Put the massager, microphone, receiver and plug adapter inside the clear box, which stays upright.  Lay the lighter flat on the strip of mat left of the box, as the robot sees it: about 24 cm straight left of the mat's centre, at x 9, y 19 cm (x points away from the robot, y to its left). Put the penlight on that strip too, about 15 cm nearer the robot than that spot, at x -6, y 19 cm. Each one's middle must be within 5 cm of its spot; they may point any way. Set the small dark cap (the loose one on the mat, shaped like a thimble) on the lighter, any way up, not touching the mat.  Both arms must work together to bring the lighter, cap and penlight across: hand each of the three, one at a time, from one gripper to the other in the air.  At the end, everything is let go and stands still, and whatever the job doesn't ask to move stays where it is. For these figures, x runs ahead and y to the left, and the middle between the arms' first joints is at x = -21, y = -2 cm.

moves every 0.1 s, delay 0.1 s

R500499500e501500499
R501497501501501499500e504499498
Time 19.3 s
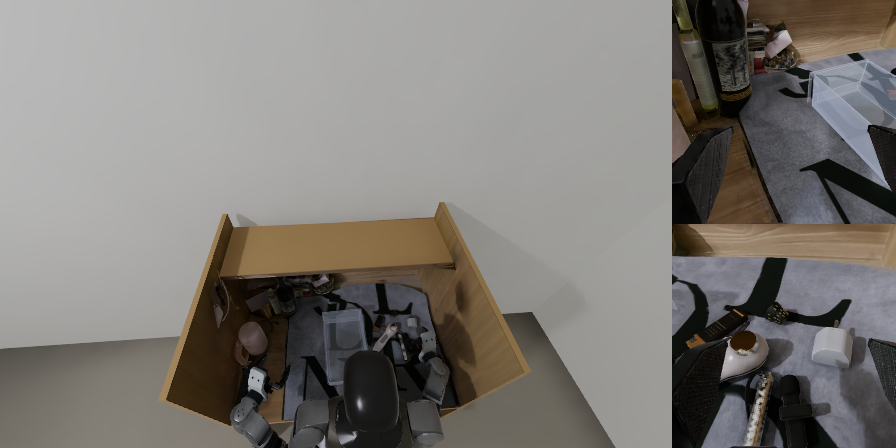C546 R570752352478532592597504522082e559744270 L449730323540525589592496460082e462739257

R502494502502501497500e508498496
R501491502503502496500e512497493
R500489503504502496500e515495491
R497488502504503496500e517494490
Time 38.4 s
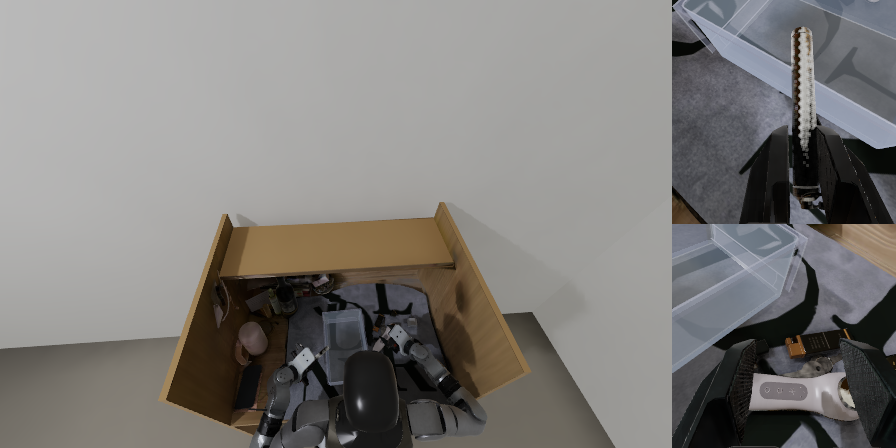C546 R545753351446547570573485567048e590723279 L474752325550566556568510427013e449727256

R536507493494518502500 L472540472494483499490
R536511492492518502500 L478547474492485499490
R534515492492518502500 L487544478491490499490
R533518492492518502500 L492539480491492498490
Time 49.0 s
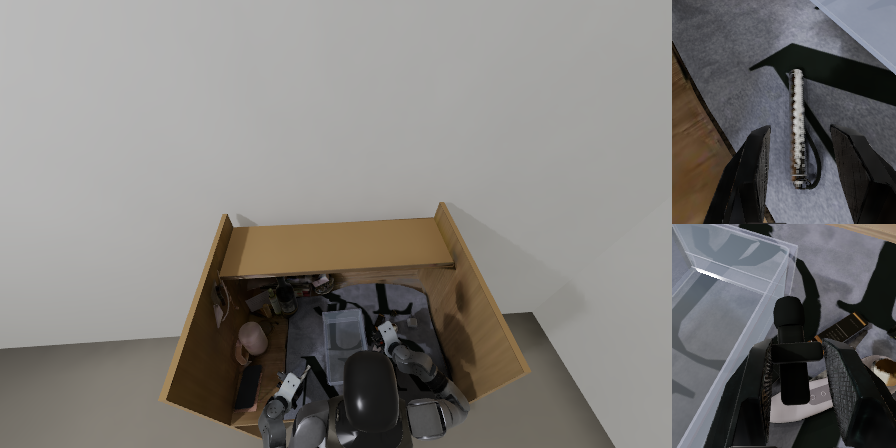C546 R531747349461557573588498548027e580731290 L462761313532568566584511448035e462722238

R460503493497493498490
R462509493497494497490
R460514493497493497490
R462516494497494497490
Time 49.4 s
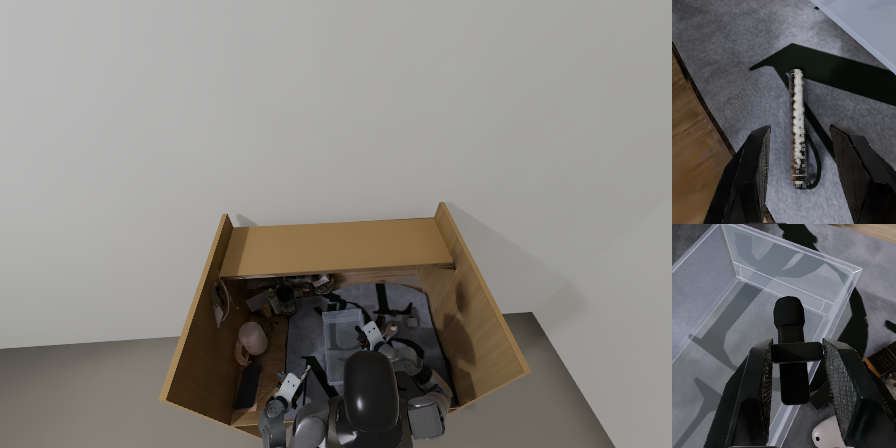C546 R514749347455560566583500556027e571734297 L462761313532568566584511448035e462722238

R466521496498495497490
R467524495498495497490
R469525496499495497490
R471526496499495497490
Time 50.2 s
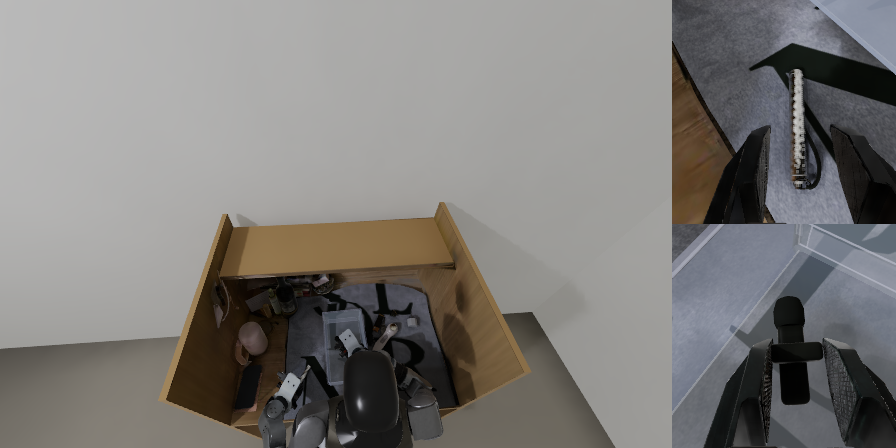C546 R499765345453566559578499562027e560737299 L462761313532568566584511448035e462722238

R489511497500497500490
R491509497501497500490
R492507498501497500490
R493507498
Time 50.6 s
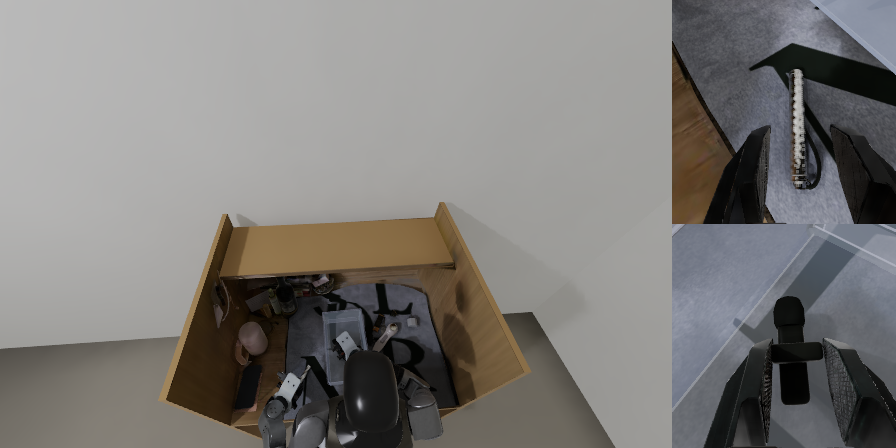C546 R498769345453566558577500563027e559738299 L462761313532568566584511448035e462722238

R493506497
R492505498
R492505497501497501490
R493502498501497501514
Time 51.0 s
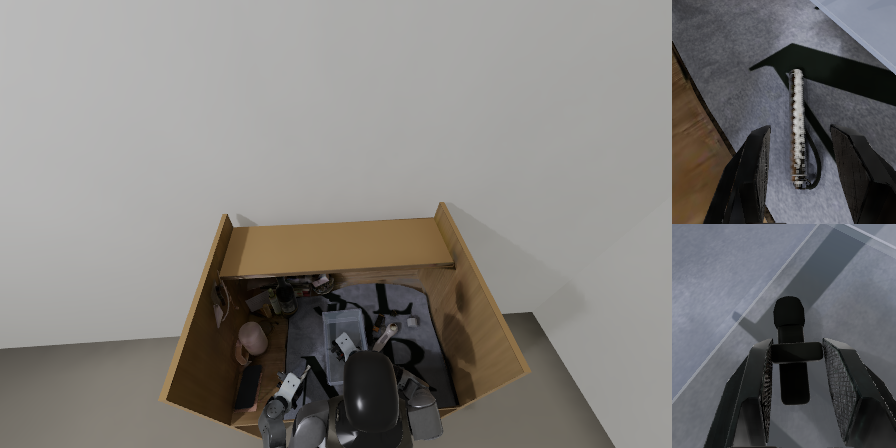C546 R497771345452566558577500564027e559738299 L462761313532568566584511448035e462722238

R495501497501497500514
R496501497500498499512
R496499498
R496499498
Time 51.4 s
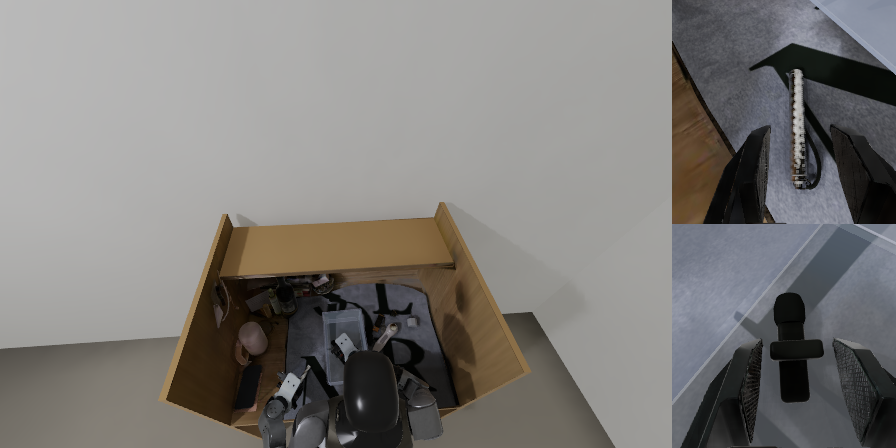C546 R497772344452567557576500564040e559738299 L462761313532568566584511448035e462722238

R495498498
R495498498
R495498498
R495498498
R495498498
R495498498
R496498498
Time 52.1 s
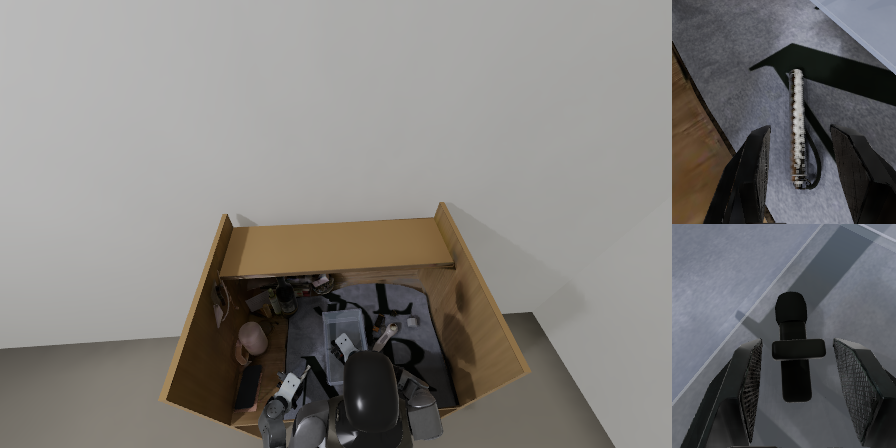C546 R497772344452567557576501565040e559738299 L462761313532568566584511448035e462722238

R497498499
R498499500
R498498500
R498498500
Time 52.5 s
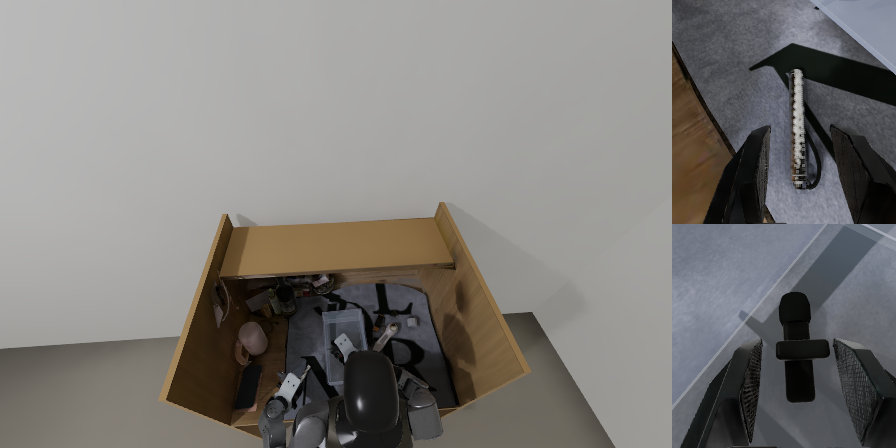C546 R496772344451567556576500565040e559738299 L462761313532568566584511448035e462722238

R498499500
R498499500
R498499500
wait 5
R505483500502503501500
R510468499503505502500
R522455503503508503500
R533452508503510502500
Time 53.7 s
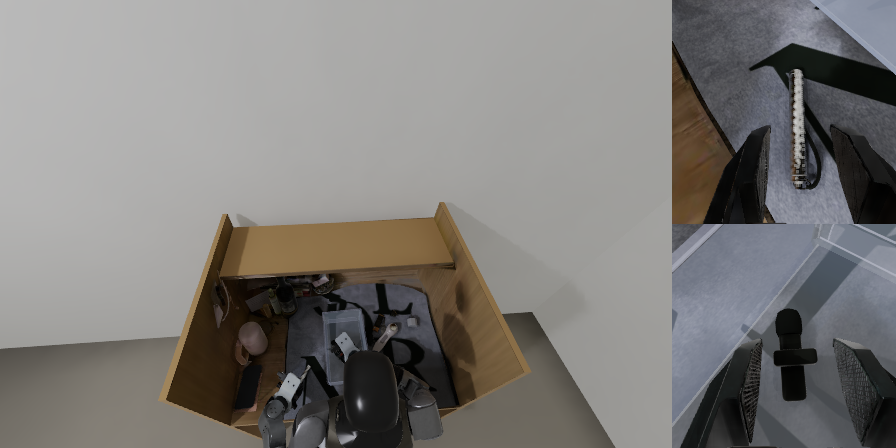C546 R500761345454563563580498560040e561738299 L462761313532568566584511448035e462722238

R537460512503509502500
R536471511502508501500
R536479512501508501500
R525486507500506501500
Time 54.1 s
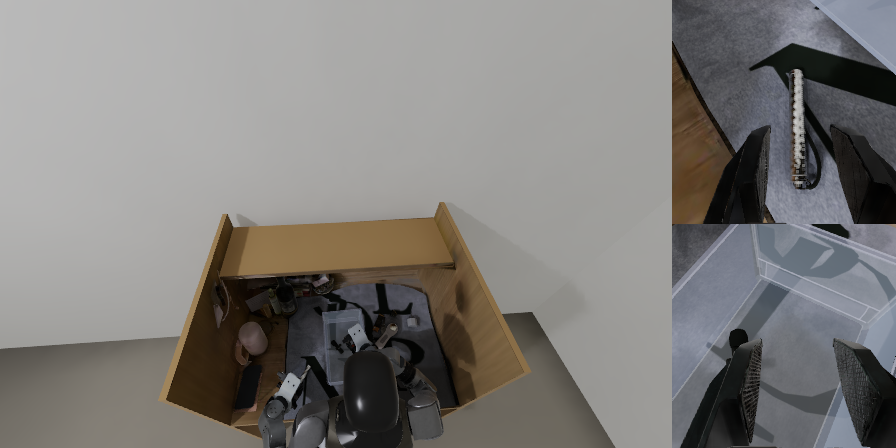C546 R512750350460559570586497551040e566736299 L462761313532568566584511448035e462722238

R527492507499506500519
R533495508499508500519
R540495510500509500511
R528496507500507501500
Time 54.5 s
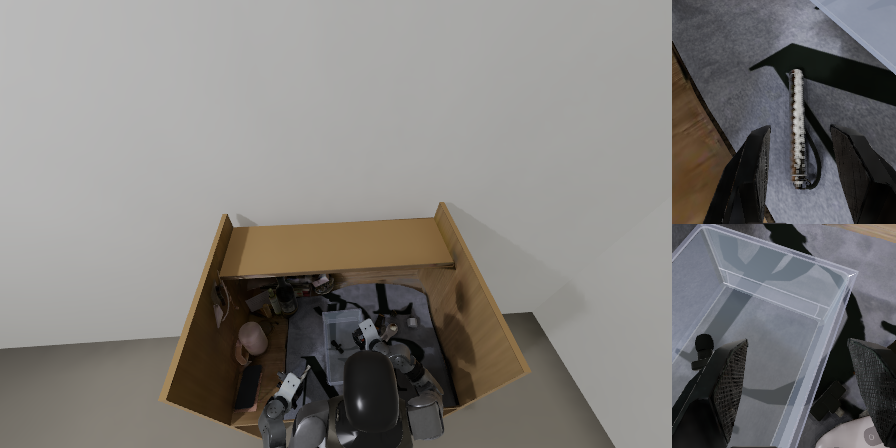C546 R524748353467559574590496543059e571735297 L462761313532568566584511448035e462722238

R529499508500507501500
R533502508499508501500
R542504511499511500500
R530502509500508500500
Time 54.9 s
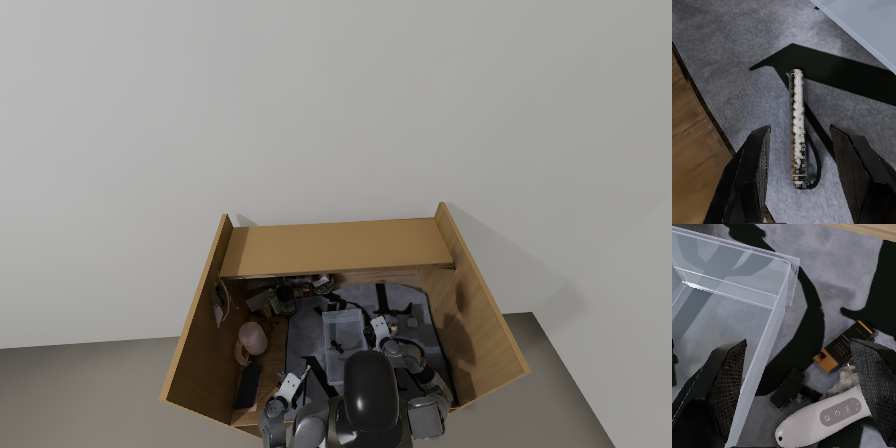C546 R533748355472560575593498536060e575733294 L462761313532568566584511448035e462722238

R531504510500509500500
R536507510499510499500
R544509512499512499500
R533506509499509500500
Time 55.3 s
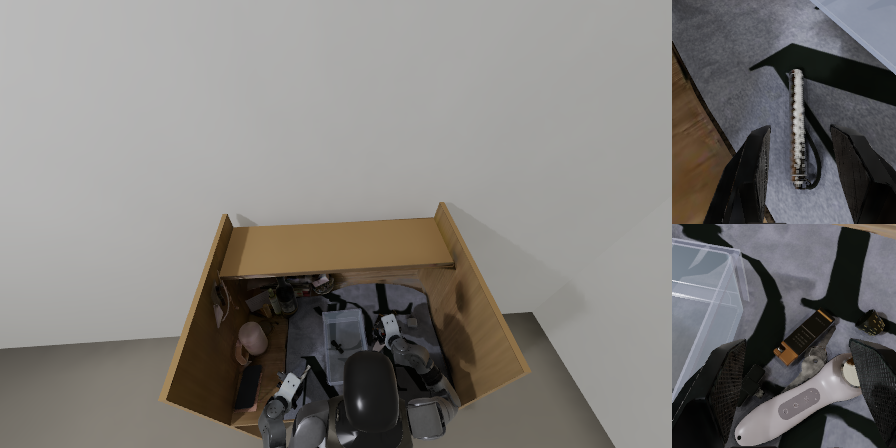C546 R543751358480561577596498526060e579732291 L462761313532568566584511448035e462722238

R534506509500509500500
R537507509500510499500
R546509511499512498500
R534505509500509499500
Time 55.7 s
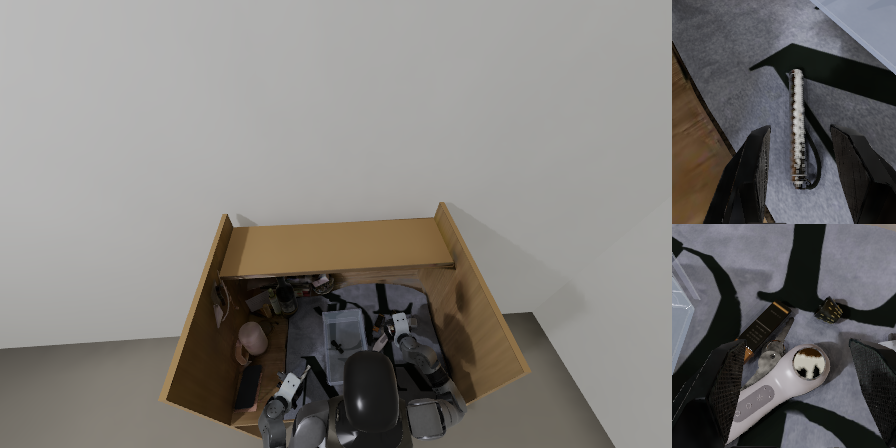C546 R556754361489562578599498515060e582731288 L462761313532568566584511448035e462722238

R535505508500510499500
R535505507500509499500
R537506507500510499500
R533504506500509499500
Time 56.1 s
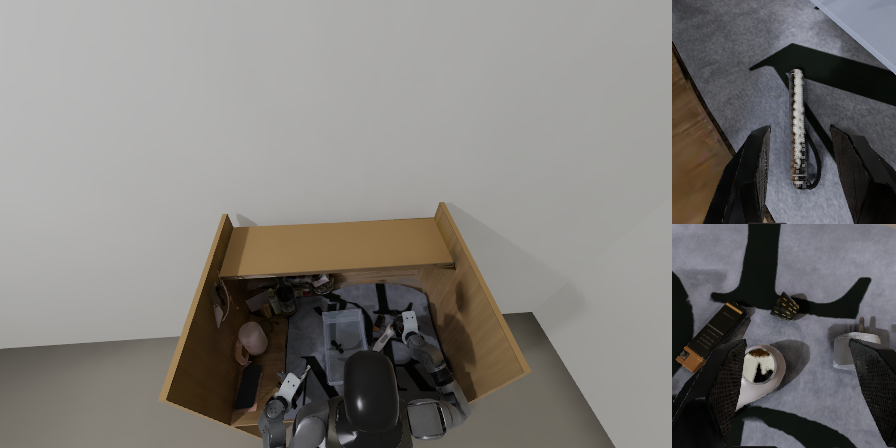C546 R565756363496562578600498506060e583730287 L462761313532568566584511448035e462722238

R527503505500507499500
R523502504500506499500
R521501503500505499500
R519501502500505499500
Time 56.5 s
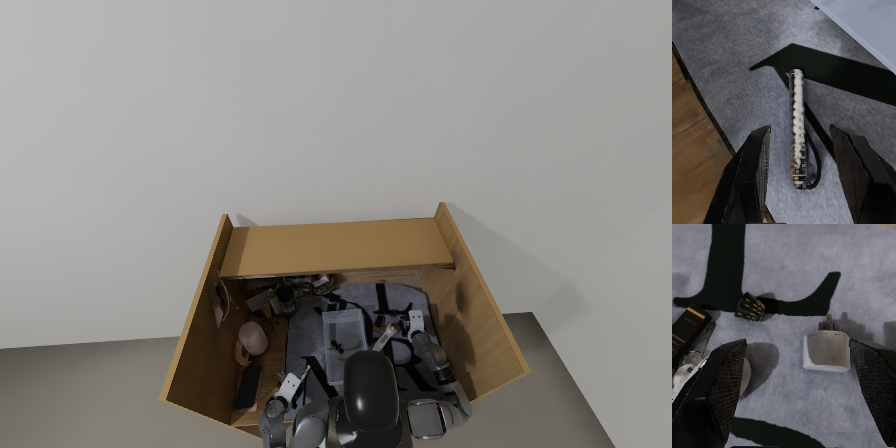C546 R571757364500562578600499501060e584729286 L462761313532568566584511448035e462722238

R518500502500504498500
R517500502500504498500
R516500501500504498500
R516499502501504499500
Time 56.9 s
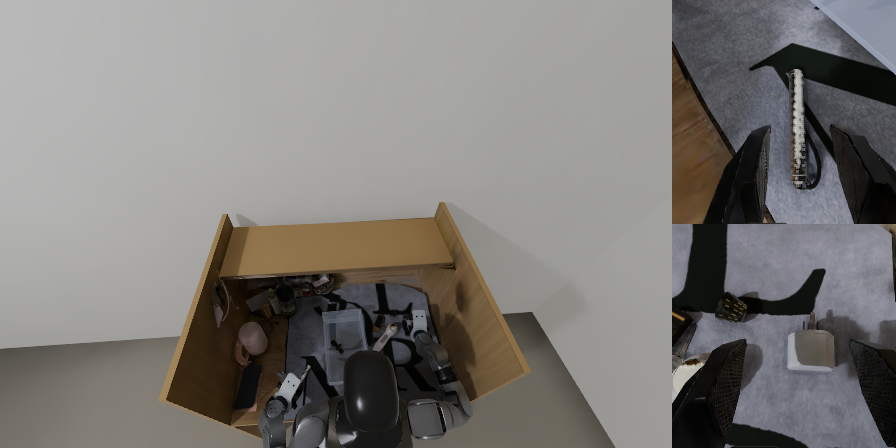C546 R574759364503563578600498498060e584729286 L462761313532568566584511448035e462722238

R514498502501503499500
R512498501
R509498500
R508498500
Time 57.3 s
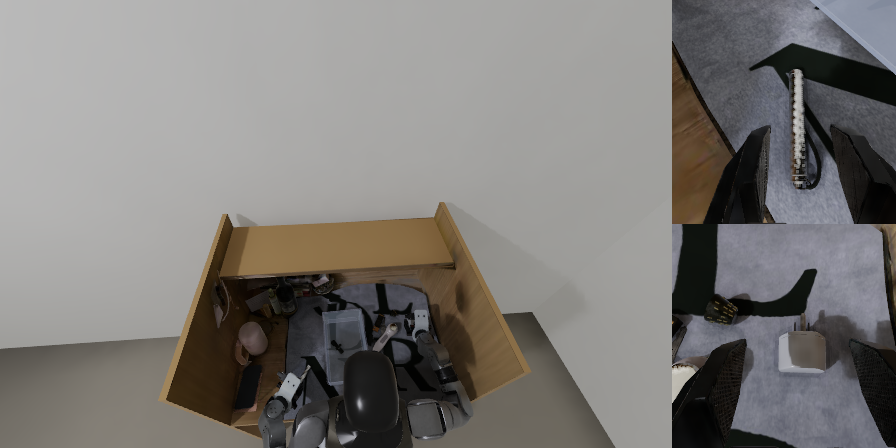C546 R575759365503563578600498497060e584729286 L462761313532568566584511448035e462722238

R508498500
R508497500
R508498500
R508498500
R508498500
R508497500
R508497500
R506498500
R505499499
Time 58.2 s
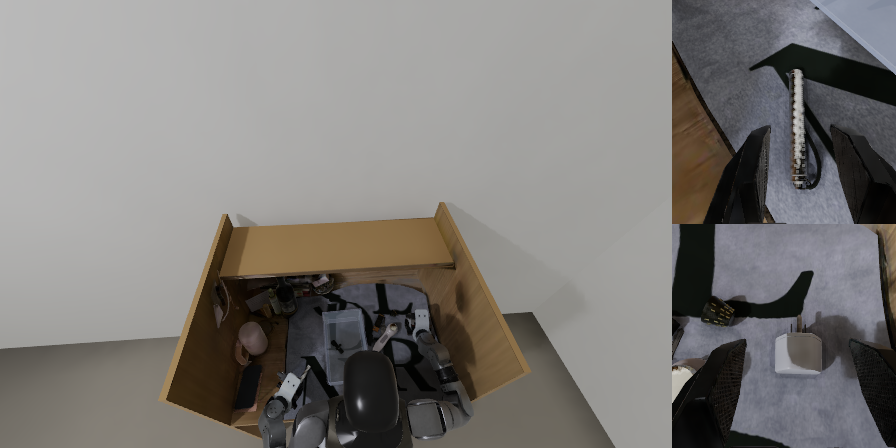C546 R575758365504562578600498497060e585728286 L462761313532568566584511448035e462722238

R505499499
R504500499
R503499500
R503499500
R503499500
R503499500
R503499500
R502499500
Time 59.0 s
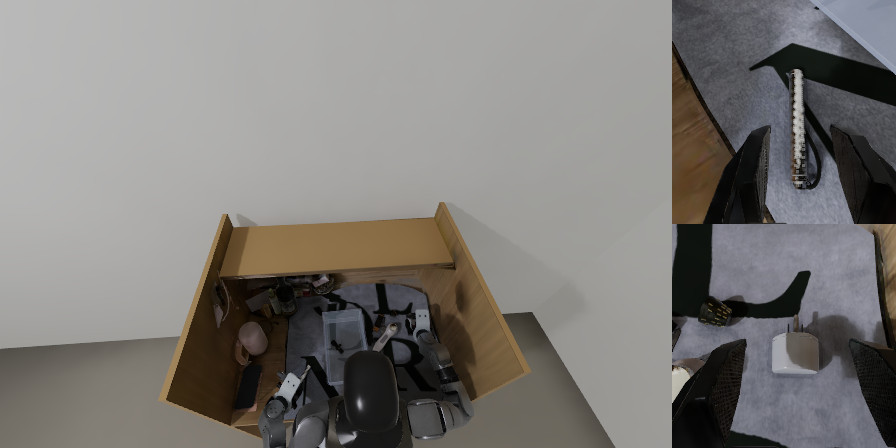C546 R576758365504562578600497497060e585728286 L462761313532568566584511448035e462722238

hold
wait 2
R501514502496500501500
R500527505492500502500
R500534505490500502500
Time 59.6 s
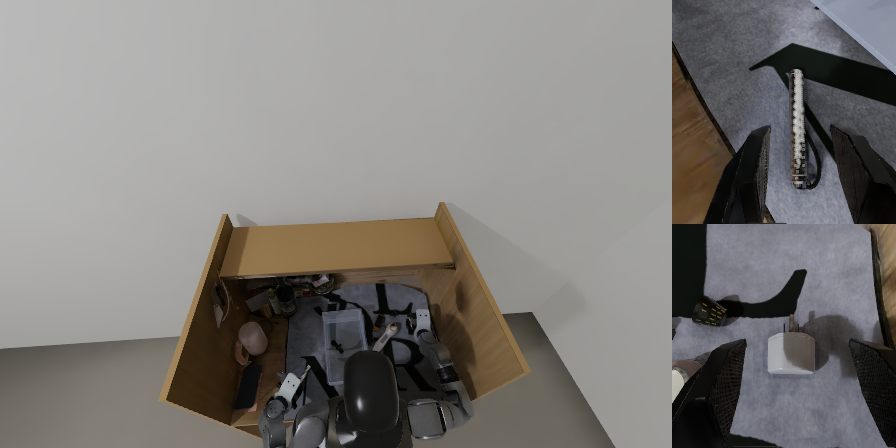C546 R577763366504566575600499496060e584729288 L462761313532568566584511448035e462722238

R500533504491500502500
R501525502494500501500
R500517502496500501500
R499509501
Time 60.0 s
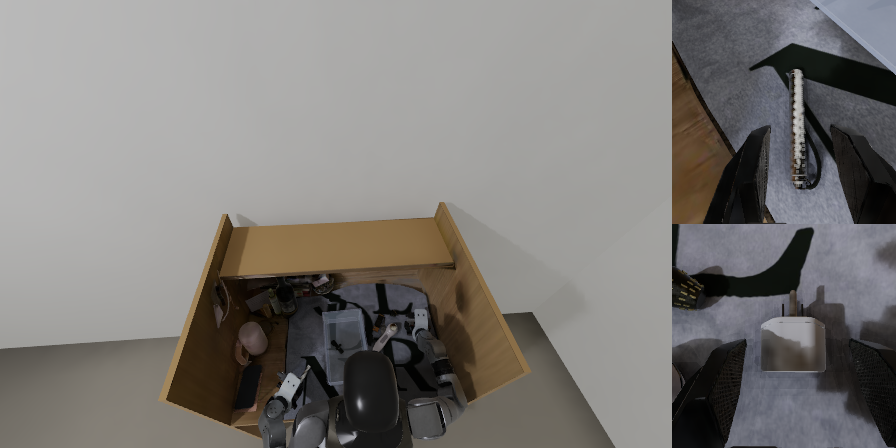C546 R578771367503572570600500495060e582729291 L462761313532568566584511448035e462722238

R498505502
R497502501499499500460
R496501502500499500460
R496500501500499500460
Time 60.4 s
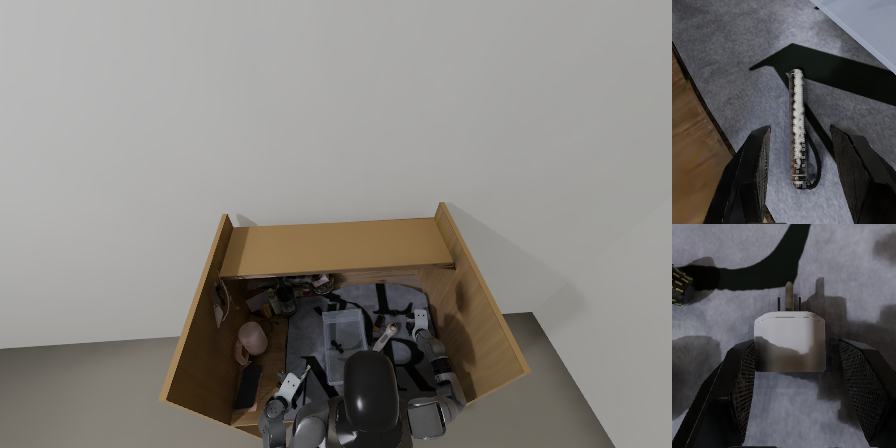C546 R578772367503572569600500495039e582729292 L462761313532568566584511448035e462722238

R497501501500499500462
R497501501500499500462
R497501501500499500462
R497489501503499499490
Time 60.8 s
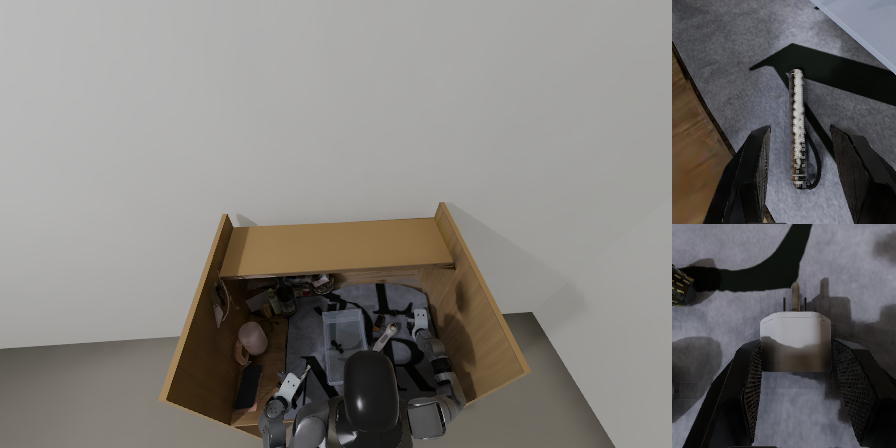C546 R578772367503572569600500495039e582729292 L462761313532568566584511448035e462722238

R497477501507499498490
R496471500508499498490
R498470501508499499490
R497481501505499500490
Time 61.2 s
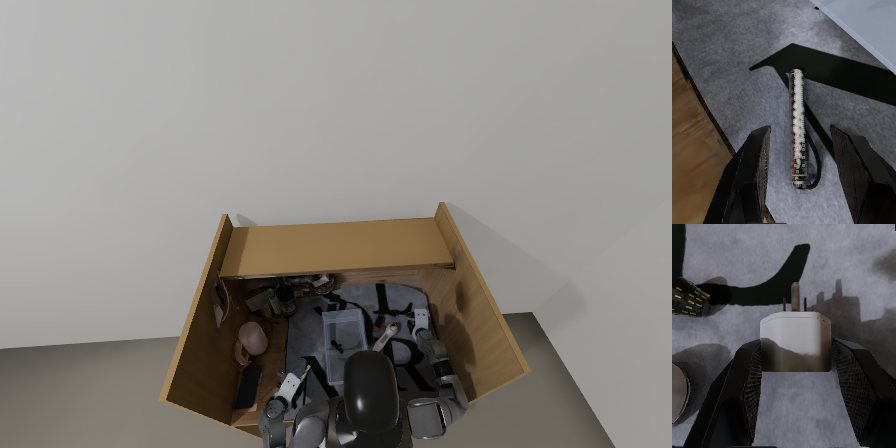C546 R577764367505567574600497496039e583729290 L462761313532568566584511448035e462722238

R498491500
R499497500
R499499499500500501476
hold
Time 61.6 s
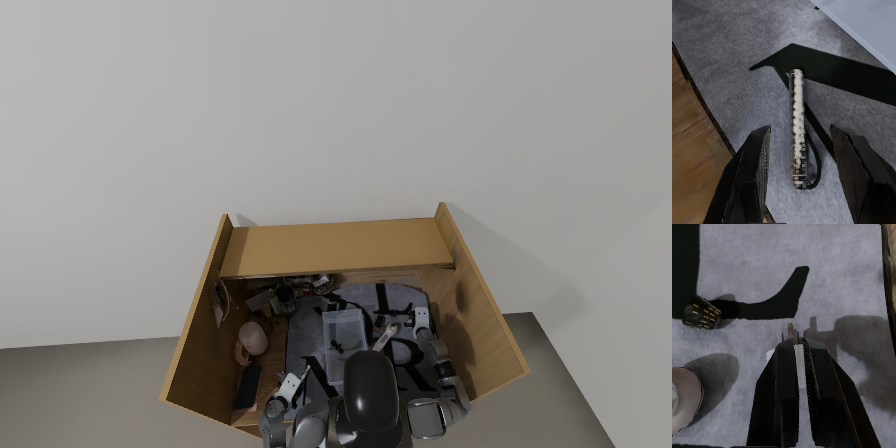C546 R577762368505565576600497496000e584728290 L462761313532568566584511448035e462722238

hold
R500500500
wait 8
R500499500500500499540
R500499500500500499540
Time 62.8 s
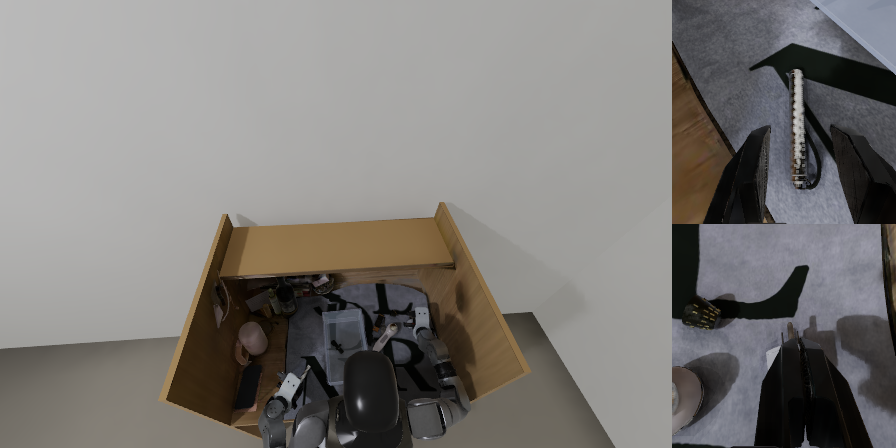C546 R577762367504565576600498496010e584728290 L462761313532568566584511448035e462722238

R499499500501500500540
R499499501501500500529
R499499501501500500516
R499500500500500500506
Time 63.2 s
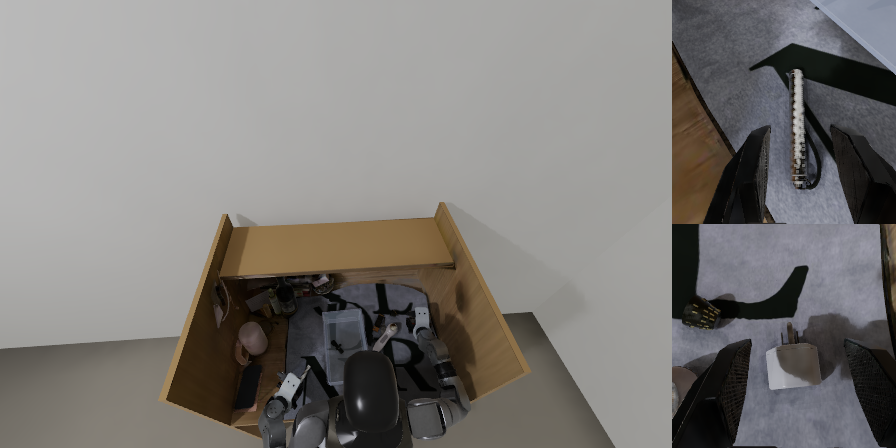C546 R577762367505565576600498496058e584728290 L462761313532568566584511448035e462722238

hold
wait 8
R499511499497497501500
R499521497495494501500
R501528497494493501500
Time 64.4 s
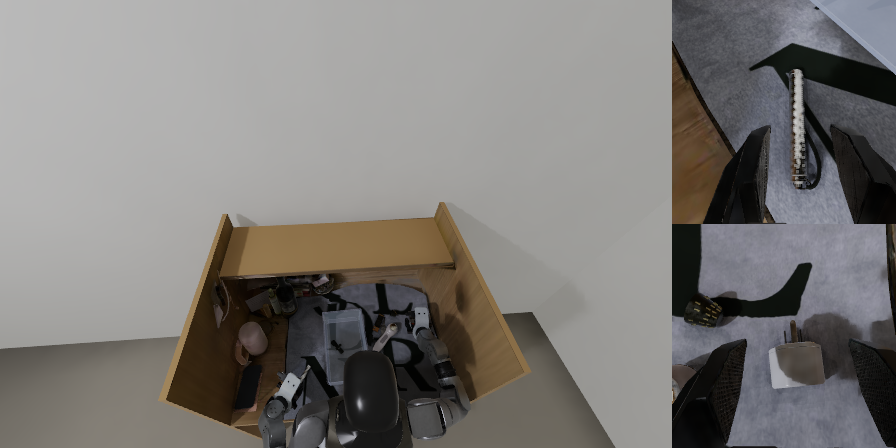C546 R576765367501567574600500499059e583728290 L462761313532568566584511448035e462722238

R504528497495495499500
R504520499496497499500
R502514500497498499500
R502507500498498499500
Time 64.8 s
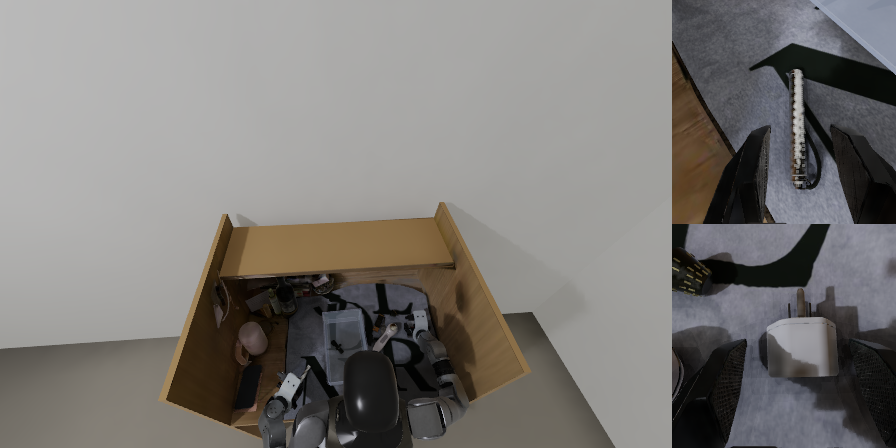C546 R576772366497571570600501504059e583728291 L462761313532568566584511448035e462722238

R502505500
R502502500499499499460
R503501501500500499460
R502501500500500499460
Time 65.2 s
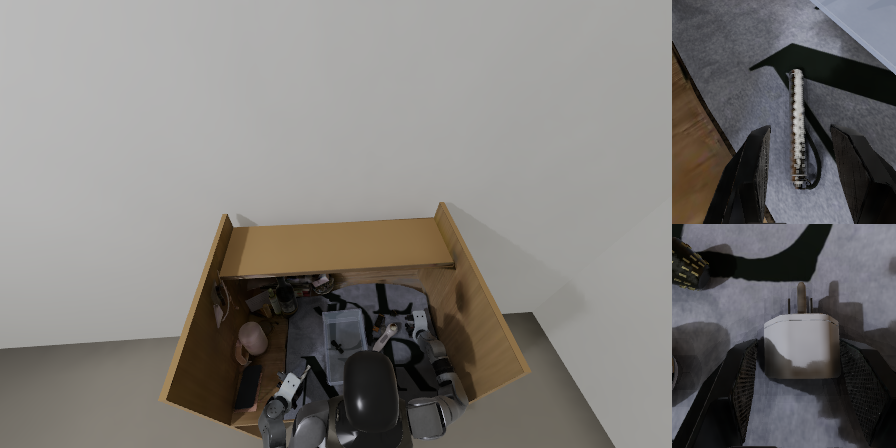C546 R576773366496572569600501505039e583728292 L462761313532568566584511448035e462722238

R503501500500500499462
R503501500500500499462
R503501500500500499462
R502489499503500497490
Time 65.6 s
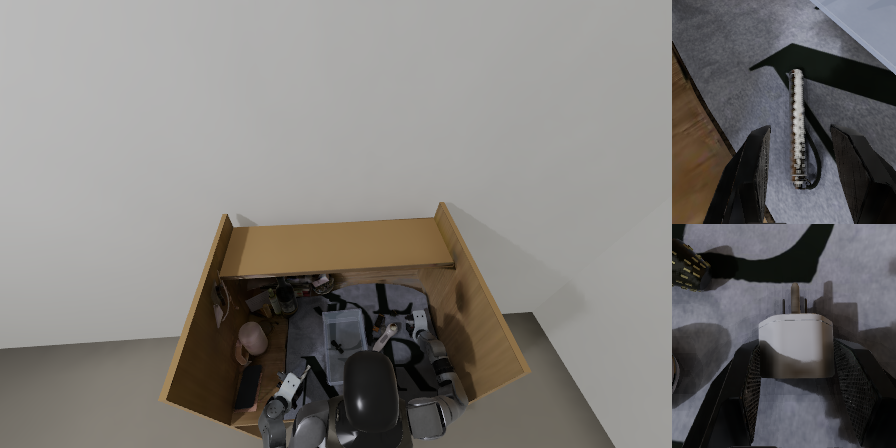C546 R576773367495572569600501505039e583728291 L462761313532568566584511448035e462722238

R503477499506500496490
R502471500508500497490
R501471501508500498490
R500483500505500499490
